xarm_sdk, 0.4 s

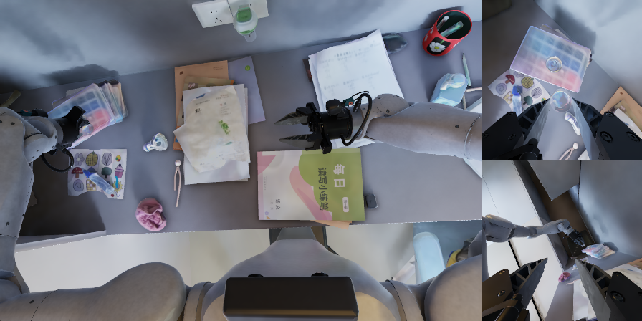R 307 7 237, -7 97 25, 88 18 -45, 47. L 381 553 188, 30 15 -94, 70 -70 11, 37. Camera 152 -14 876, 15 18 -97, -6 -98 -19
right.set_servo_cartesian([306.8, 6.9, 236.6, -61.2, -59.0, -21.4])
right.set_gripper_position(486)
left.set_servo_cartesian([381.5, 553.3, 187.8, 173.4, -18.6, 47.0])
left.set_gripper_position(376)

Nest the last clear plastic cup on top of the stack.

right.set_servo_cartesian([306.9, 6.9, 236.5, -61.1, -59.0, -21.4])
right.set_gripper_position(494)
left.set_servo_cartesian([392.2, 581.7, 180.6, 179.9, -22.1, 45.1])
left.set_gripper_position(351)
